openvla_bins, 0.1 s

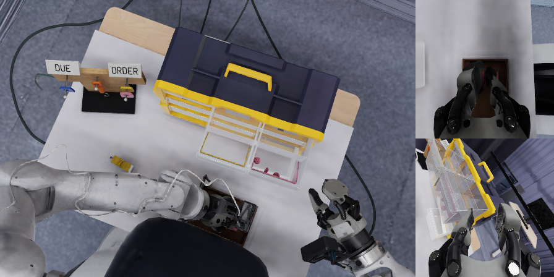R 233 103 1027, -55 -82 14, 56 -49 -66, 39. L 80 212 1275, 68 35 64, -35 93 -14, 3. Camera 1376, 0 -15 -99

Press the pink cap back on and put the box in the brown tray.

128 128 128 128 128 128 84 127 128 131 129 127 130 0
